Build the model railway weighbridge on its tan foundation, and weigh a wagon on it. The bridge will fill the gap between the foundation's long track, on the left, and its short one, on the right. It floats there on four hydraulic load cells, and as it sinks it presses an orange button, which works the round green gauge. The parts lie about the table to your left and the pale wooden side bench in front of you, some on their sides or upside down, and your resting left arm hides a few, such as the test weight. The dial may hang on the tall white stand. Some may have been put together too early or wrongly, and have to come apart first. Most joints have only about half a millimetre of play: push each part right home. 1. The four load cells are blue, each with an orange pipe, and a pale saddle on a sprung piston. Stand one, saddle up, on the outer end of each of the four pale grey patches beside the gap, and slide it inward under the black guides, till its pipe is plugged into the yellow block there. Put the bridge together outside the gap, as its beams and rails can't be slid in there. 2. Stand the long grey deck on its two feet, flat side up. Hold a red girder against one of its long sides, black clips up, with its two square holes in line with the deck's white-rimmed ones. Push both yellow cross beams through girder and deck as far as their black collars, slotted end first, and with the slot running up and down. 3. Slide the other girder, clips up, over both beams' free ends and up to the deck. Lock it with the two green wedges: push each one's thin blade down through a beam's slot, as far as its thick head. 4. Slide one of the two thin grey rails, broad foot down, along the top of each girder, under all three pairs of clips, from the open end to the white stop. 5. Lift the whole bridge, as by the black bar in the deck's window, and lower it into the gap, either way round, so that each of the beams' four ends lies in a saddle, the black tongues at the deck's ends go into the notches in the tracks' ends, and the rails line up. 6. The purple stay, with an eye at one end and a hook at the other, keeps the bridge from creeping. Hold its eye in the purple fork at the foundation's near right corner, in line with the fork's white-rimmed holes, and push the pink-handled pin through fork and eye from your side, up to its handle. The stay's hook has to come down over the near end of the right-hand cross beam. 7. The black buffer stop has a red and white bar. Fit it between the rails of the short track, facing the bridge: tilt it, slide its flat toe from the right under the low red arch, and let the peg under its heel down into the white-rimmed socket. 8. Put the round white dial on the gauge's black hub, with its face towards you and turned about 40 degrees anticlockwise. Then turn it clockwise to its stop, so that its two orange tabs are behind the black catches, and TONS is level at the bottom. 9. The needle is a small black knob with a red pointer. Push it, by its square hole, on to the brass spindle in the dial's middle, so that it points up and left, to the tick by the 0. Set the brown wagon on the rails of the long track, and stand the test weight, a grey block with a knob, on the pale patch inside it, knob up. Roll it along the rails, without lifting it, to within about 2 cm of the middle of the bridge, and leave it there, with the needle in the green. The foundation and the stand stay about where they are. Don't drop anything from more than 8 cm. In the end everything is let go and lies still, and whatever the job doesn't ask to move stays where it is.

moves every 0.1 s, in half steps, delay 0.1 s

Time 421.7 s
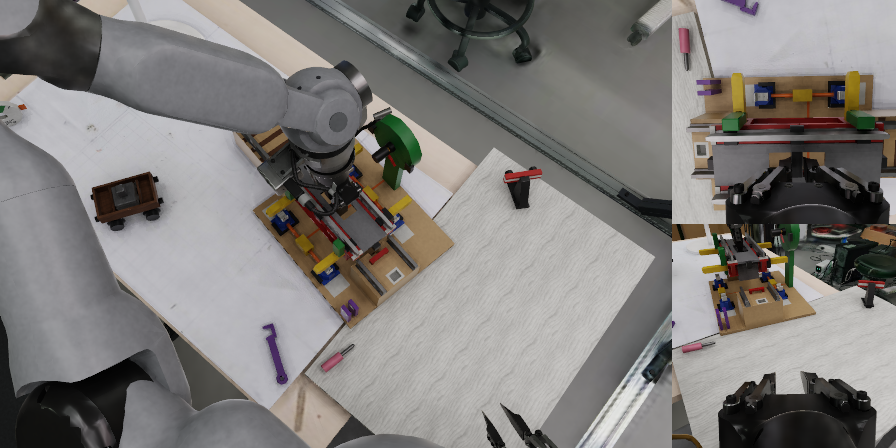C568 R551730269475555580595497531027e525697134 L499726346506600506438499578012e420598334

L502532510e541478505
L495532509
L497526507
L499520504e531486503
L501516506e536478500
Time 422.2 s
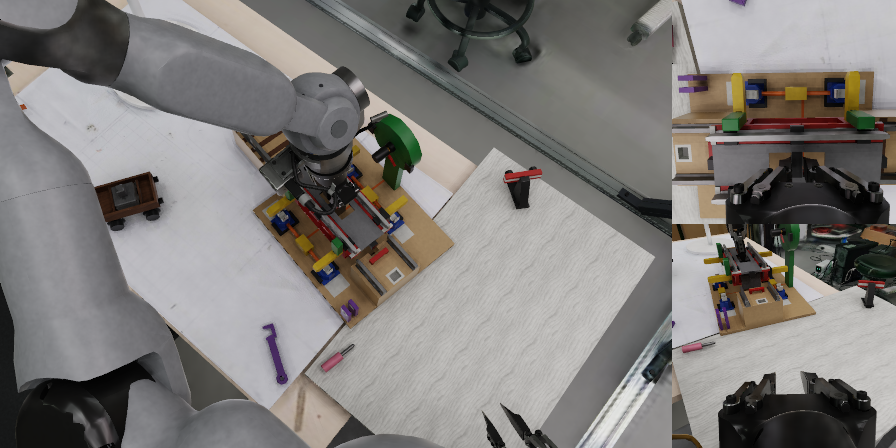C568 R551730269475555580595497531027e525697134 L499733348506600506437500578012e426597335

L499510508
L501510508
L503512504
L503510504e530484499
L503508504e534478496
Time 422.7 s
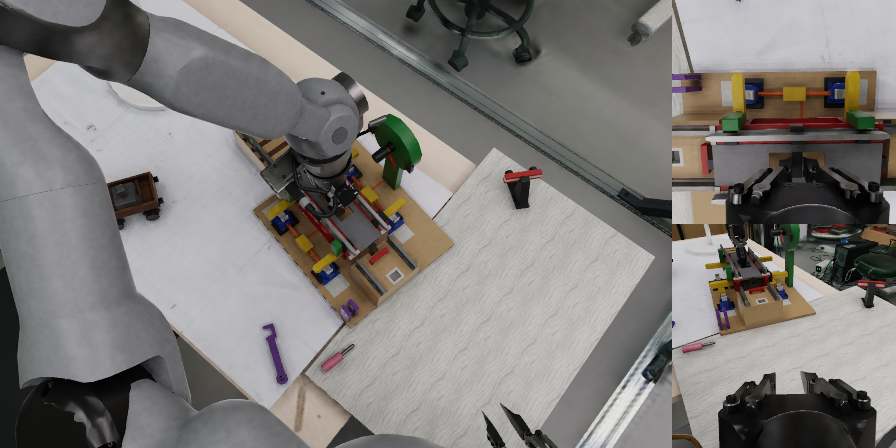C568 R551730269475555580595497531027e525697134 L498737349506600506437499578012e432595336

L499502506
L501500504
L505498503
L502498502
L502498502
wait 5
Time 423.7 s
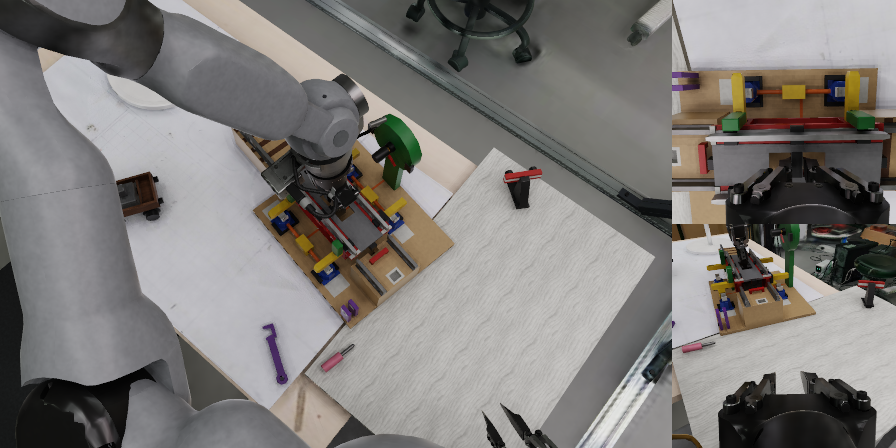C568 R551730269475555580595497531027e525697134 L499738350506600506437499578012e436592336

hold
L502502500
L502506500501500504490
L500510500e533492501
L502510502e528492499
L496512503
L498514500
L498510502
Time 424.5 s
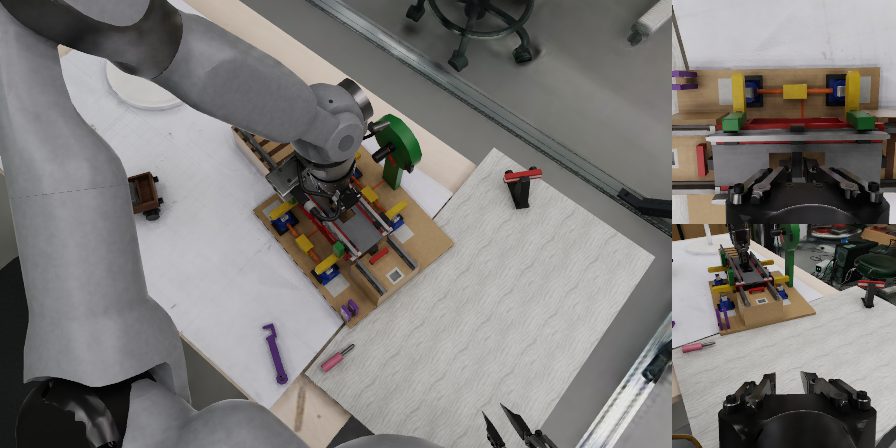C568 R551730269475555580595497531027e525697134 L499740350505600507437498578012e441591336

L498508502e520494499
L500510502e522494498
L496508503
L498504502
hold
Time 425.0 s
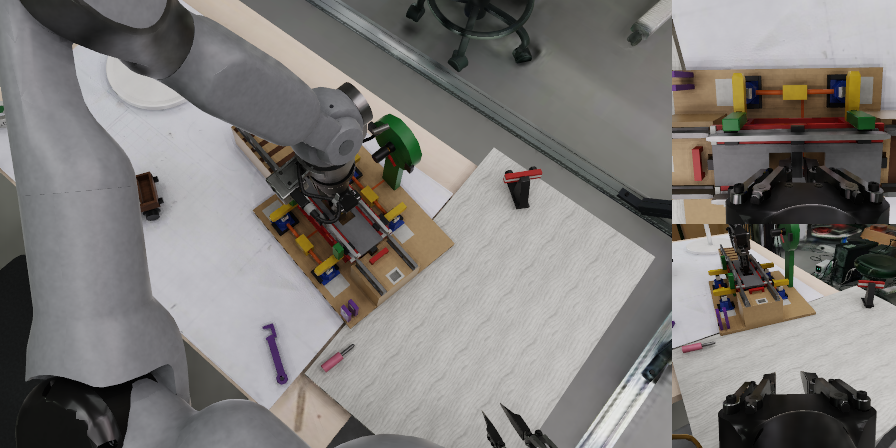C568 R551730269475555580595497531027e525697134 L499742350505600507437498578012e443591336

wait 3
L500502500
L500502498502500498490
L500506500
L498510498
L498510500
L500510500e514500502
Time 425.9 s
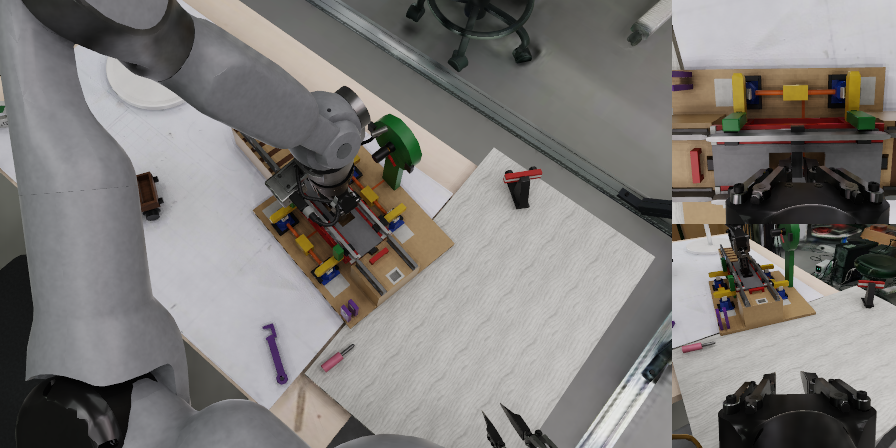C568 R551730269475555580595497531027e525697134 L499743350506600507437498578012e444592336

L500510502e516500501
L498508502
L500504502
hold
hold
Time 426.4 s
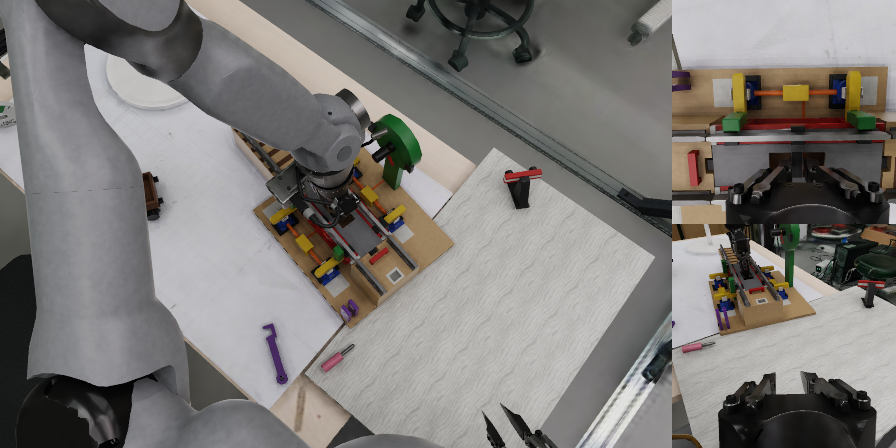C568 R551730269475555580595497531027e525697134 L499745350506600507437498578012e446592337

hold
hold
hold
hold
hold
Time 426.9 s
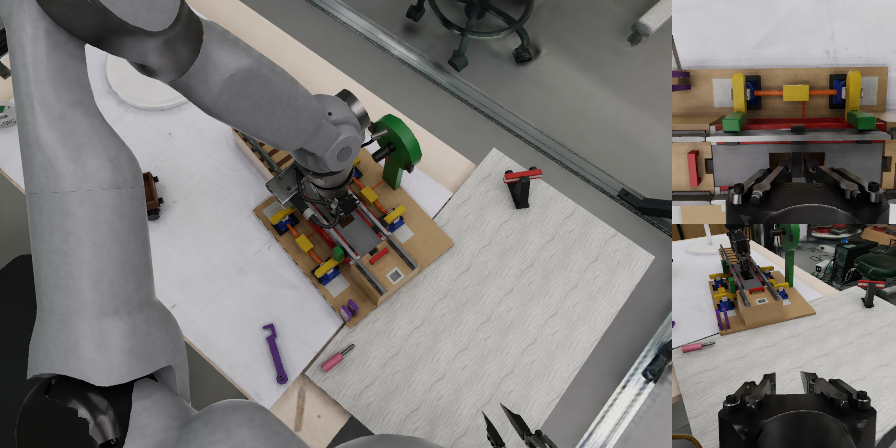C568 R551730269475555580595497531027e525697134 L499745350506600507437498578012e446592337

hold
hold
hold
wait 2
L500500500500500500514
L500500500500500500510
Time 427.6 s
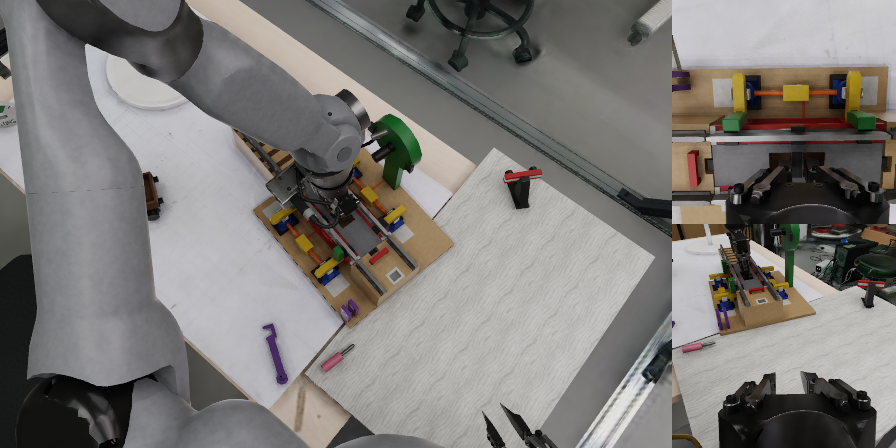C568 R551730269475555580595497531027e525697134 L499745350506600507437498578012e446592337

L498500500500500500507
L497502496
L497502496
L497500496
L497500496
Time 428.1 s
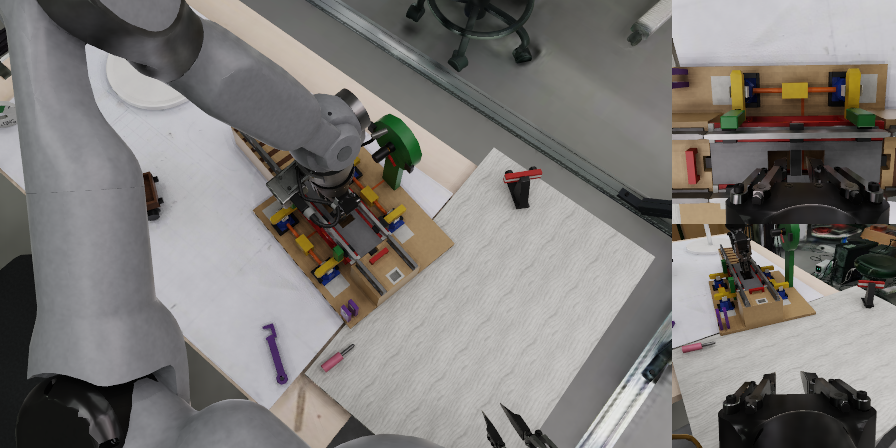C568 R551730269475555580595497531027e525697134 L499745350506600508437498578021e446592337

hold
hold
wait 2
R501484520515500506500 L498480498
R505468540530500511500 L498460498
R512468547533502515500 L500452498
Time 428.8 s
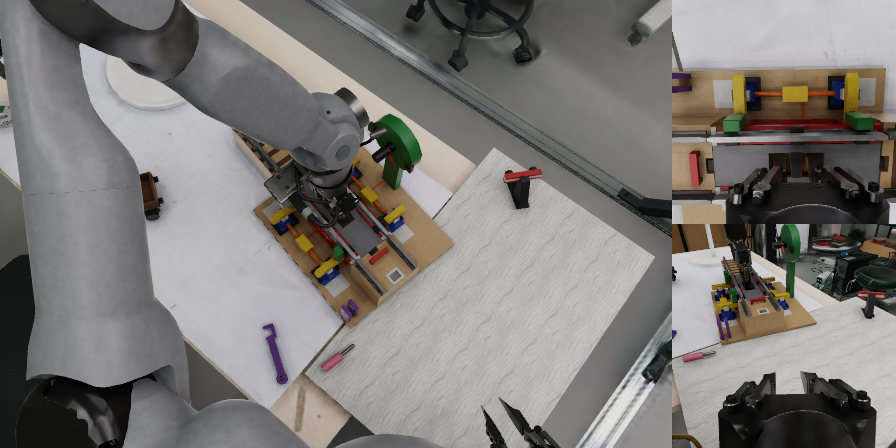C568 R551727272473548584595497532027e524698136 L498742349506600507438498578021e444590336

R512470547533504515500 L497452496500496500500
R508472545533504515500 L495452495502494500500e493458473
R506474546531502517500e502520526 L497452494504492499500e497456470
R506476546530502521500e516518524 L494472489504486499505
R503482542528502522500 L492490487504480499505
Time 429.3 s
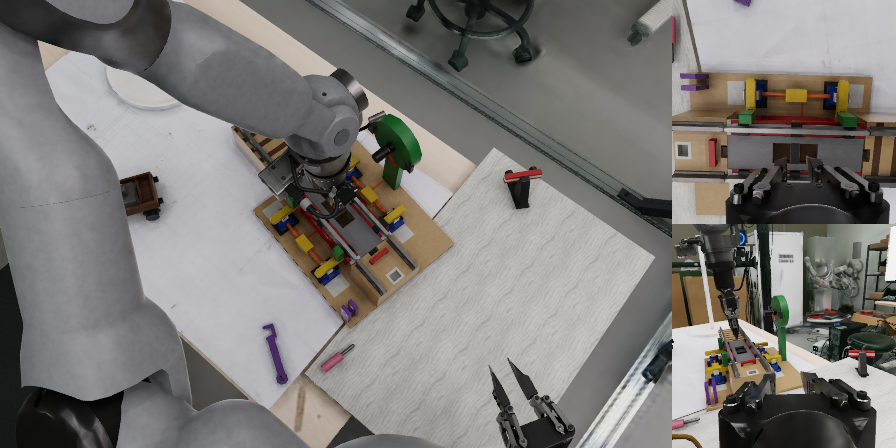C568 R552717285471515594596502529027e519705145 L498731348505599509433497574021e441582330

R501486542526502524500 L489500482504478499500
R499486543527502526500e513518528 L491500481504478499500
R497490541523502527500e521512519 L488502480502478502500
R492498536519500529500 L489502482504478499500
R492494536518500532500 L491500481502478500500
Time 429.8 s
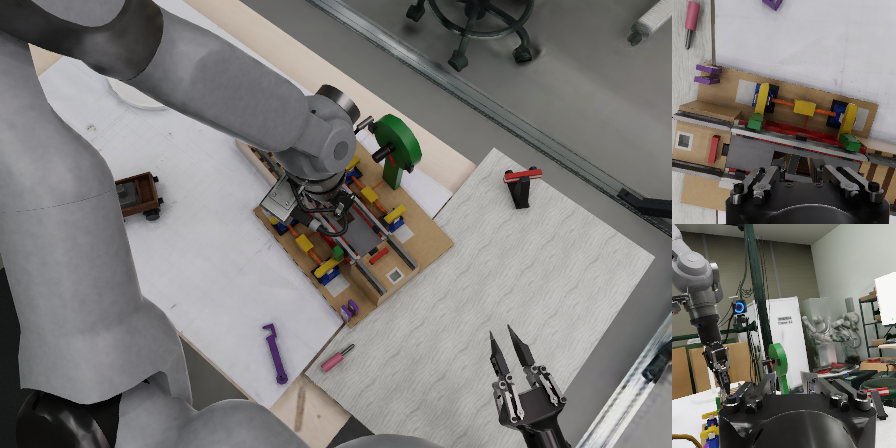C568 R552711296473485595594517529027e521709153 L495731344503599513419495558025e440580328

R490496536514500534500e516510520 L488500478500476500500
R488498535510500535500e526506508 L491498481502476498500
R481506530506496534500 L492498479500478498500
R480502528502496536500 L490498479500478498500e497494496
R478500526498496537500e510500498 L493498481500476498500
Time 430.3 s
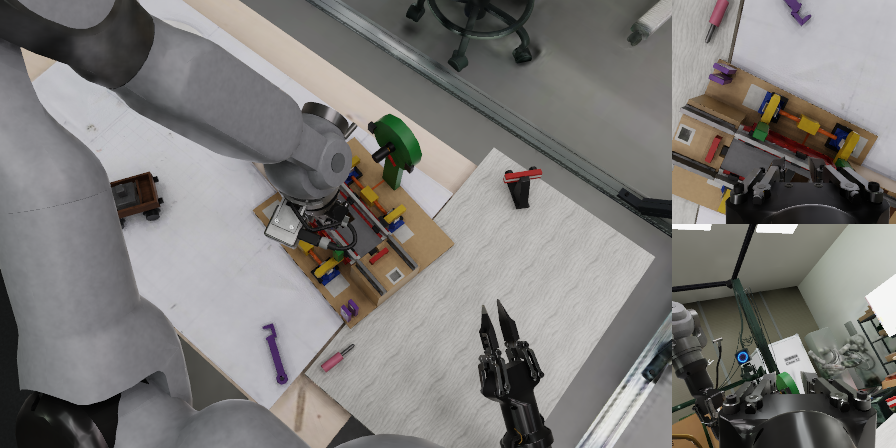C568 R549709304481467592585542533027e521712159 L492731340501599514408496539025e439579328

R475500520494496536500e523494482 L488498480496478499500
R470506517487492533500 L488498480495478497500
R466502512483490531500 L489498482495476497500
R467498510483492529500e512488474 L488500478495476497500
R465496506478492526500e523484466 L488500480493478497500
